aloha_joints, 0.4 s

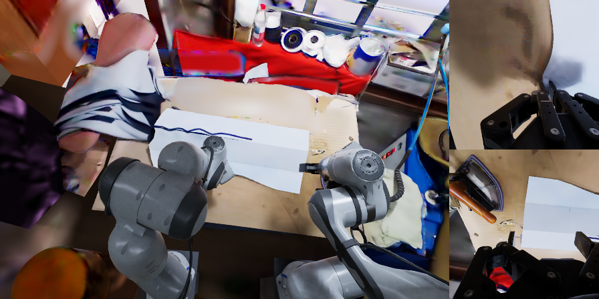R joints 18 -59 -18 -167 -22 128 18, 344 -252 296, 34 0 -94, 1 100 0, 88. L joints -31 9 10 -155 -4 162 77, 379 106 27, 0 0 -100, 100 -8 0, 9. Camera -25 55 1163, 44 2 -90, 7 -100 1
[-0.544, 0.149, 0.170, -2.698, -0.066, 2.833, 1.350, 0.11, 0.308, -1.033, -0.314, -2.922, -0.385, 2.234, 0.309, 1.00]

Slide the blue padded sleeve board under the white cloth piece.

[-0.544, 0.145, 0.171, -2.700, -0.064, 2.831, 1.355, 0.36, 0.308, -1.033, -0.314, -2.921, -0.388, 2.233, 0.311, 1.00]
